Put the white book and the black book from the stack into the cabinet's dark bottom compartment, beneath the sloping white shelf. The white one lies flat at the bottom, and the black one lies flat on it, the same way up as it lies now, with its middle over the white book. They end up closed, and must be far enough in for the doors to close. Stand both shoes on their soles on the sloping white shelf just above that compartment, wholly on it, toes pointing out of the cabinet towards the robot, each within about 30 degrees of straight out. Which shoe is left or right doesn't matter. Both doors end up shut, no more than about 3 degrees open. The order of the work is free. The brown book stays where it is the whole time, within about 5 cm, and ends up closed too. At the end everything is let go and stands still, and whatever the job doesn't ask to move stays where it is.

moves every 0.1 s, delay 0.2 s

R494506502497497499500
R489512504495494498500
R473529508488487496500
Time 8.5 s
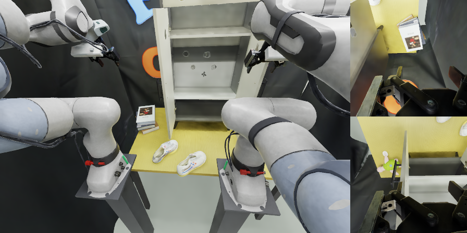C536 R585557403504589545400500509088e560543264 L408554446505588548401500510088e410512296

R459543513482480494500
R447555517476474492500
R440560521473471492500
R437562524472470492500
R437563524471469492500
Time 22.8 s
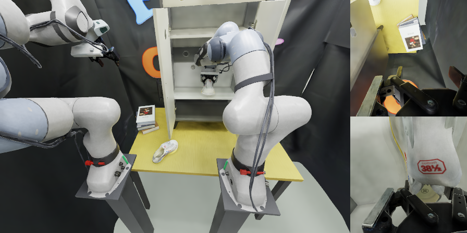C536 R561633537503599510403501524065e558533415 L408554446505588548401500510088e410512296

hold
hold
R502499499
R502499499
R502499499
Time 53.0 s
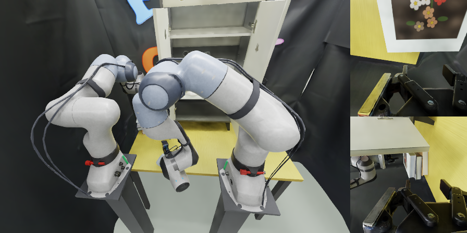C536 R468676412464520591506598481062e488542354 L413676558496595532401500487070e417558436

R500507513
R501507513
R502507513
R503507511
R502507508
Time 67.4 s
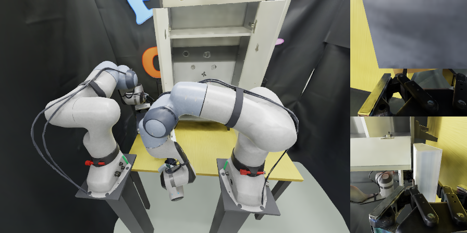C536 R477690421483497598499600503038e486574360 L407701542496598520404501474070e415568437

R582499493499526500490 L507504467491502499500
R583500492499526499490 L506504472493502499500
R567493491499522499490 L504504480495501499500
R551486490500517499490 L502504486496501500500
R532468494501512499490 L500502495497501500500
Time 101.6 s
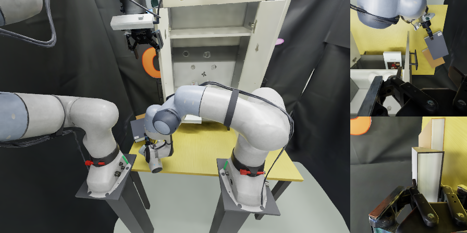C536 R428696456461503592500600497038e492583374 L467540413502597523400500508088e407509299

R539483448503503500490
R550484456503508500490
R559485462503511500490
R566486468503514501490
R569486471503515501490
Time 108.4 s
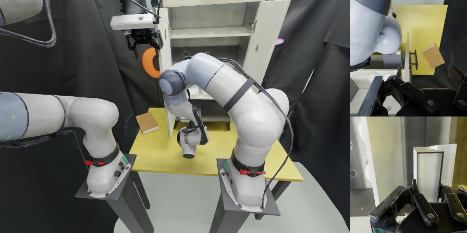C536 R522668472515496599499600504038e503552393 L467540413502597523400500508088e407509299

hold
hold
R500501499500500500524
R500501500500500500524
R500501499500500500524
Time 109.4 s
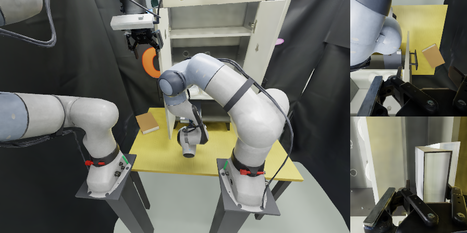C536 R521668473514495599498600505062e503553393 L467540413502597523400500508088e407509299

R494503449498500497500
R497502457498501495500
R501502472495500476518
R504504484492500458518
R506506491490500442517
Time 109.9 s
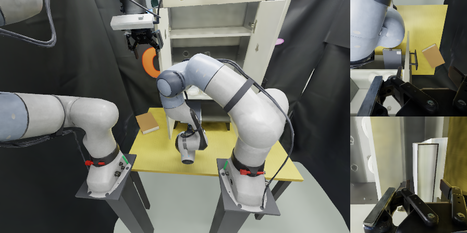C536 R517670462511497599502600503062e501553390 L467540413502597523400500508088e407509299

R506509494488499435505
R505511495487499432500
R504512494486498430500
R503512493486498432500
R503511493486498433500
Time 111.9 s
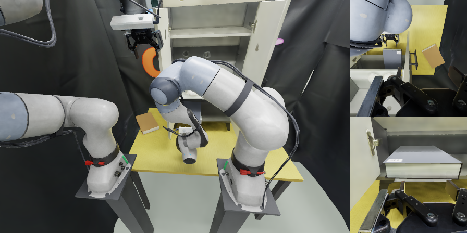C536 R517675460509509599600500491080e495552380 L467540413502597523400500508088e407509299

hold
hold
R500502500
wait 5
R500503502
R500504503
R501505508
R501507512
R501507519
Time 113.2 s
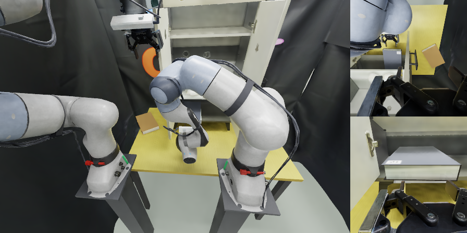C536 R518675460509509599600500491080e495551380 L467540413502597523400500508088e407509299

R500506526
R499506531
R498507533
R497508533
R496509535500497500500
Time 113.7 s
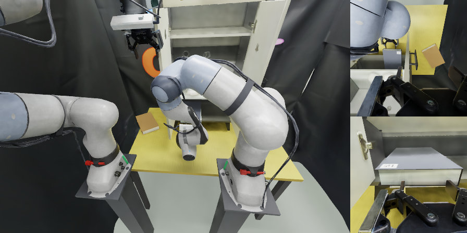C536 R520674466512508599599500488080e496551382 L467540413502597523400500508088e407509299

R497509536500497500500
R497510537500497500500
R497512531500496500500
R497515525500496500500
R497518519500496499500
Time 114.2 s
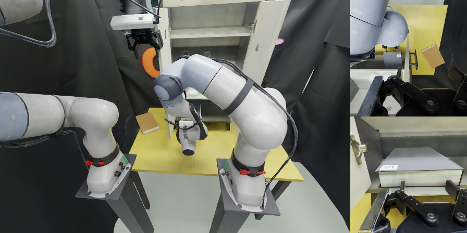C536 R520674474513509599599501487080e498551385 L467540413502597523400500508088e407509299

R496520516500496499500
R496519518500496499500
R496517521500496499500
R497514526500496499500
R498513530500496499500
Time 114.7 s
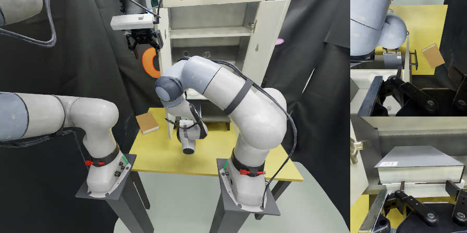C536 R521676477513509599599501487080e499553387 L467540413502597523400500508088e407509299

R498512533500496500500
R499512534500496500500
R500512534500496499500
R500512534500496499500
R500512533500496499500
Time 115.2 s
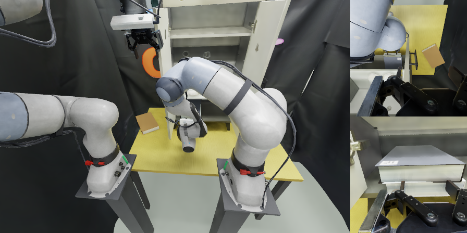C536 R521676481513509599599501487080e500554389 L467540413502597523400500508088e407509299

R500512533499496499500
R499512532499496499500
R500500500500500500500
R500500500
hold
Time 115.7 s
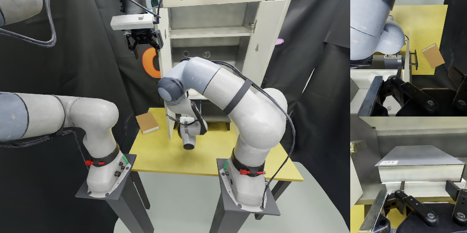C536 R521676486513509599599501487080e501555391 L467540413502597523400500508088e407509299

hold
R500501499
R500503499
R499506498500498499500
R498510497500497499500
R497511497500497499500
R496512497500496499500
R496511499500496499500
R496509501501496499500
R495507504501496499500
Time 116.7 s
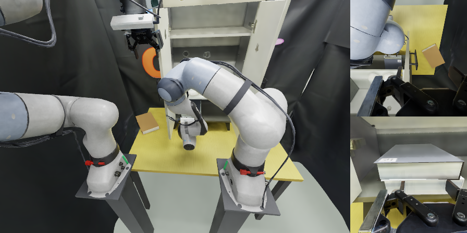C536 R522677485513509599599501487080e501555391 L467540413502597523400500508088e407509299

R494506507501496499500
R494505510501496500500
R494505512501496500500
R495505514501496500500
R495505515501496499500
R495506516500496499500
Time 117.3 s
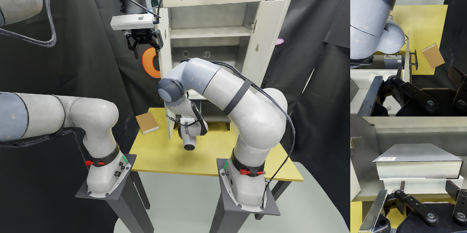C536 R522677486513509599599500487080e501556391 L467540413502597523400500508088e407509299

R495506517500496499500
R496506520500496499500
R496506522500496499500
R496506524500496499500
R496506525500497500500
R497506526500497500500
R497506528500497500500
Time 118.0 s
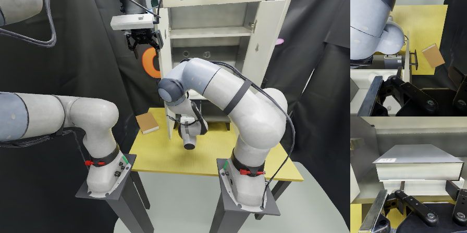C536 R522677487513509599599500487080e501556391 L467540413502597523400500508088e407509299

R497506528500497499500
R497506526500496499500
R497507522500496499500
R497507519500496499500
R496508517500496499500
R496508516500496499500
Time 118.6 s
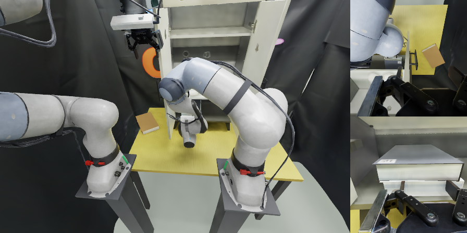C536 R522676490513509599599501487080e502556392 L467540413502597523400500508088e407509299

R496508516500496499500
R496508515500496500500
R496507512
R496506507
R496504502
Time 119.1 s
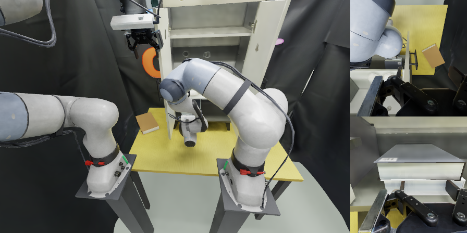C536 R522677493511509599599499489080e503557393 L467540413502597523400500508088e407509299

R496502500
R497500499
R498499499
R498499499
R498499499
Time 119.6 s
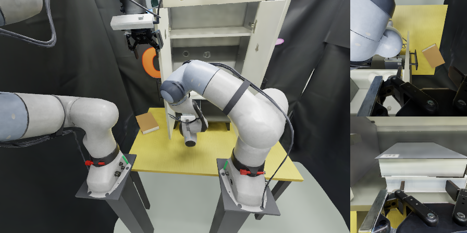C536 R522678494510509599600499490080e503559394 L467540413502597523400500508088e407509299

R498499499
R498498499
R498498499
R498498499
R498498499
R498498499
R497498489501500500460 L499498501501502500460
R496497479501500500460 L499495503502504499460
R498492457501501500460 L497489507505509499460
R499486437501503500460 L495483512507513498460
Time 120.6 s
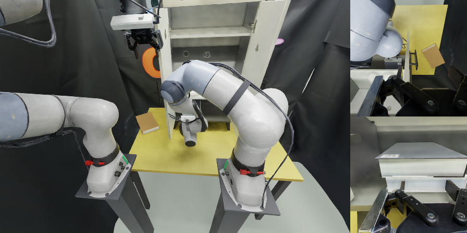C536 R522678494510509599600500490079e503559394 L467540413502597523400500508087e407509299

R520469433502511500460 L492478515509517497460
R540452436503520501461 L489475515510519496460
R558434450504527501471 L488474515510520497465
R570424462504532502487 L486473514511520497481
R577419468503535502500 L486474515512520498494
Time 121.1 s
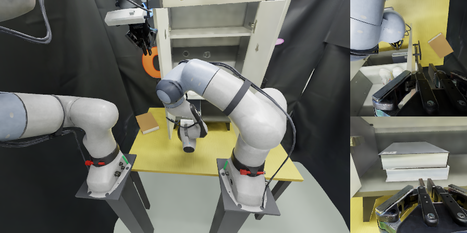C536 R524676481517509598598502482007e500554389 L467534419511595529403504526013e404509299

R581420469501536501500e541419503 L486474515512520498500
R583422468500537501500 L489477516512519498500
R584425467499537501500 L492479517512519498500
R582428463498537502500 L497482520511520498500
R578431460498536502500 L501485522511520497500
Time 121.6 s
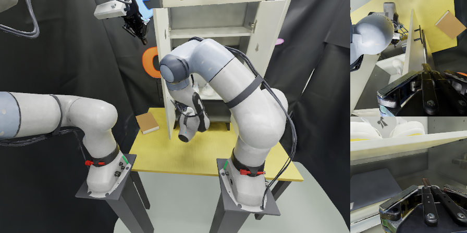C536 R549652476553504585584510447000e508534389 L465524425525590536413505549001e397508302

R569435450496535504500 L505489525510520497500
R562439442494533506500 L509492528508521496500
R551443430492531509500 L511494528507521496500
R544445420491530512500 L513494528506520496500
R535448407489529514500 L512494521505516496500
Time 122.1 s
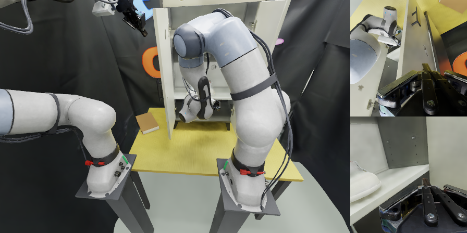C536 R574629470582506556555515418000e524514387 L465518434539583539428501569001e390506307

R529450399488527516500 L512494515504513497500
R525451393488526517500 L517494507503508498500
R523452389488525518500 L522495502502505498500
R522454389488524520500 L537496499501503498500
R521457390488524521500 L551497498501502498500
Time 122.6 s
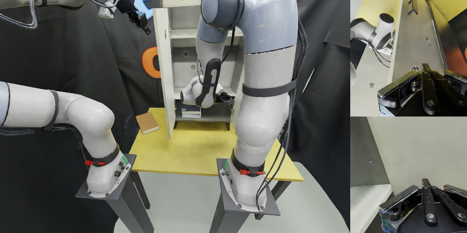C536 R585611447594523525522516404000e546495370 L469517440548580536440500580001e386502315

R518462395491524524500 L561498502501500498500
R515466400495524527500 L565499505
R510473408500523531500e597527380 L567498511500497498500
R505477413505523534500e590545375 L568498514500497497500
R500482421511524537500 L567497520500497497500
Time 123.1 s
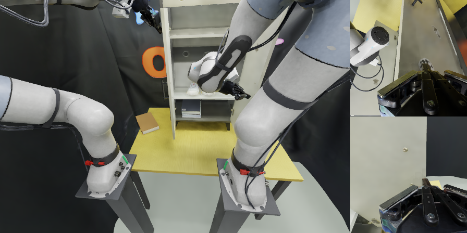C536 R592594418588547495487514402000e577488341 L484516440549578538440499580001e389499319

R496485426516524538500 L564497524500497497500
R492488431519524540500 L559497529500496497500
R489491434522524540500 L555497533500496497500
R489491443523522540500 L550497538500495498500
R489491451525520540500 L545497541501495499500
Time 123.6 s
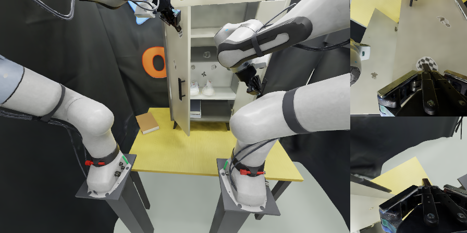C536 R596584398556581482447519417000e600506303 L505517447550577540437500578001e399492329

R493487468526516538500 L540496544501495499500
R496483483527512537500 L536496547502495500500
R503474504527506535500 L530496549503495500500
R509465522528502533500e485545479 L527496550503495500500
R513459538528498530500e492517492 L522496550503495500500
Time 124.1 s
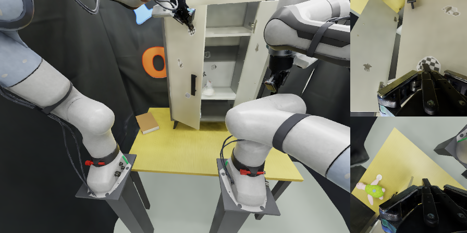C536 R601576389513599505418514444000e601541273 L520517459550576541434502575001e410487343

R517457546527497527500 L518496549503494500500
R511464552522495522500 L513496541503495501500
R502472557518493518500e519475516 L510496533503496501500
R487484561512490514500e525465523 L506495522503497501500
R478493563508489509500 L503494513503498501500
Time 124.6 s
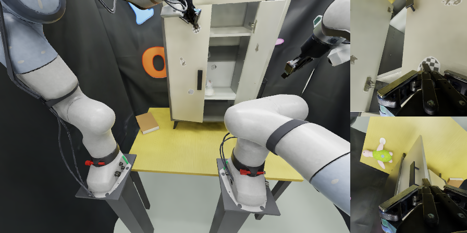C536 R614561405483588544411506454000e601552270 L527517474549575544431502573001e418486355

R475499551503489505500 L500494507502498501500
R474501539501489504500 L499495504502498501500
R468500522500490503500 L498496503502498501500
R463498510500492503500e501485506 L498497503502498502500
R446498504500494504500e492490499 L498497502502498501500
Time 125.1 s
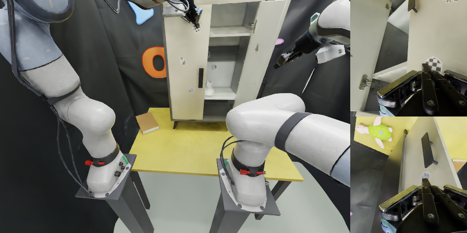C536 R615559425473580554413503452000e610544278 L528517477550574545431502572001e420486358

R431498502501496504500 L499498502
R419501505500499504500
R414504507500503503500
R414506512499505503500
R415509515499506503500
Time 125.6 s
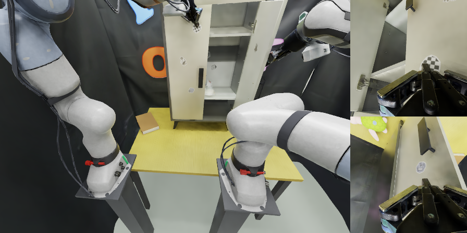C536 R603557431471577556413503451000e611540280 L528516478548574547430501571001e420486358

R421511520498507503500
R426512524498507503500
R432512529498507503500
R435512532497506502500
R439512536497506502500
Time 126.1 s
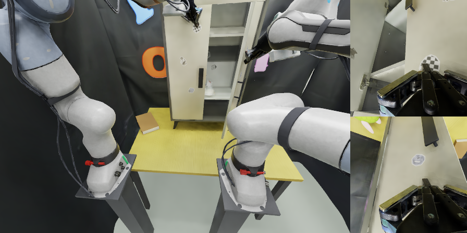C536 R582555440477574564407502463000e607530283 L528516478548574547430500571001e420486358

R444512538497506502500
R450513541497506501500
R456512542497507501500
R463511544497507500500
R468510545497508500500
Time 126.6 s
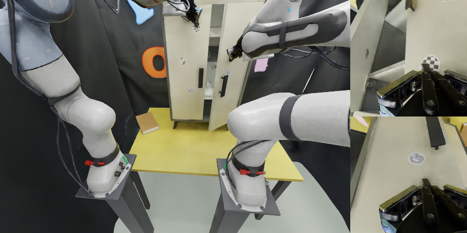C536 R568556454483571568403500475000e601511296 L528516478548574547430500571001e420486358

R474510545497508500500
R478510544497508500500
R482510535497506499500
R485510526497504499500
R487509514497503499500
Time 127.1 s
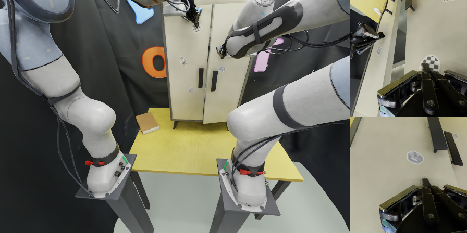C536 R562556470489570571401499485000e591496313 L528516478548574547430500571001e420486358

R489508505497502500500
R490508498497501500500
R491508495
R491508494
R491508493497500500500
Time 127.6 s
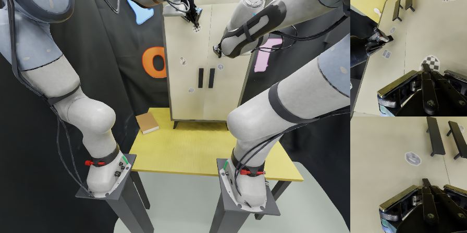C536 R560556477492570571401500488000e587491321 L528516478548574547429500571001e420486358

R493509494497500500500
R495509494497500500500
R498508495
R499505496
R500502497
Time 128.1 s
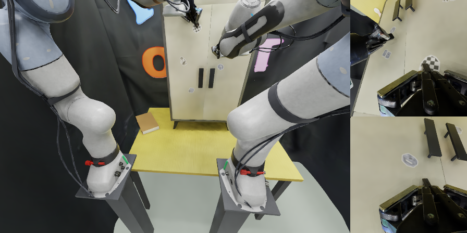C536 R558557476492571570401501488000e586491321 L528516478548574547429500571001e420486358

hold
hold
hold
hold
hold
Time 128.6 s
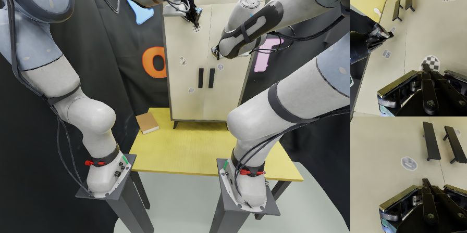C536 R558559475492572569401500489000e585491321 L528516478548574547429500571001e420486358

hold
hold
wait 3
R499499492500500500540 L499499492500500500540
R499499486500500501540 L499500486500500500540
R497499468500500501540 L496500468500500500540
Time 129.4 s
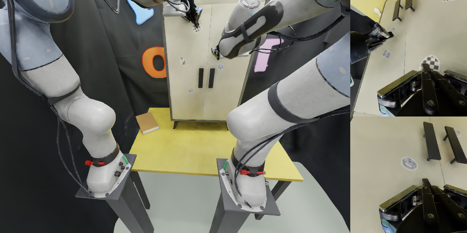C536 R558559475492572569401500488001e586491320 L528516478548574547430500571001e420486358

R496499452500500501540 L493499452500500500540
R495499439501500501540 L489499439500500501540
R494498432501501501540 L485498432501500501540
R496498441502501501538 L484499442501499501535
R497498453502501502526 L483501454500499501522
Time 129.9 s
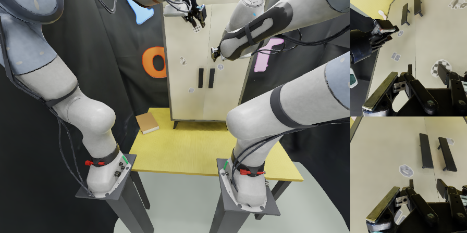C536 R557559464492573568401501487056e588496310 L530516467549574547430501572060e418486352

R498498471502502502513 L485503473499499501509
R499499485501502502500 L489504486
R499500495 L493504493
L495503495
L496501496
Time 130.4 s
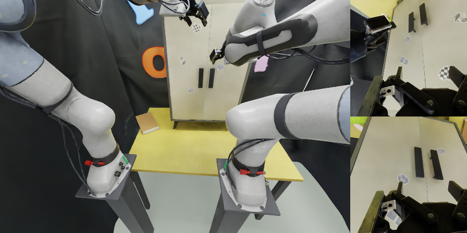C536 R556558450491572568401501486088e591507294 L527515454548573548430499571089e412487340

L496500496
L496500496
L497500496
L497499496
R501500502 L499498497
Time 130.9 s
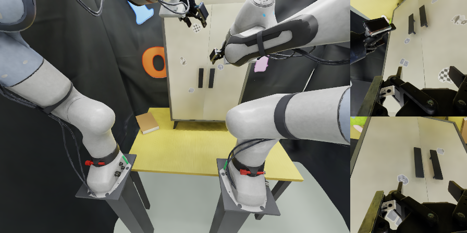C536 R556558450491572568401499488088e591507293 L526516454547574548429499571089e412487340

R501500502 L500499497
R501500502 L501500498
R501500502
hold
hold
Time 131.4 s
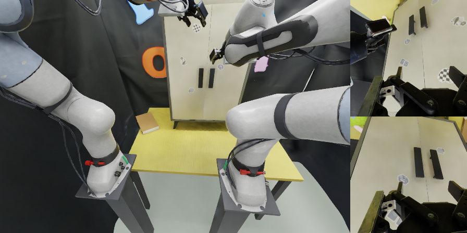C536 R556558450491572569401499488088e591507293 L525516453547574547429500571089e411487340

hold
hold
hold
hold
R500499501
R500498501
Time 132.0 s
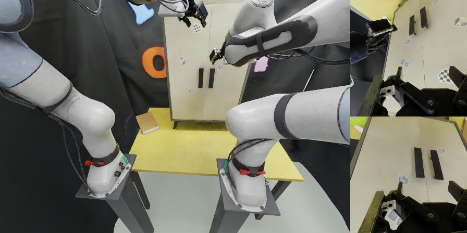C536 R556559450492572568401500488088e591507293 L525516453547575547429501571089e411487340

R501498501
R501498501
R500498501
hold
hold
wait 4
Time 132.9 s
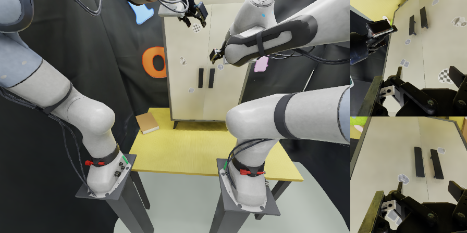C536 R556558450492572569401500488088e591507293 L525516453547575547429500571089e411487340

hold
hold
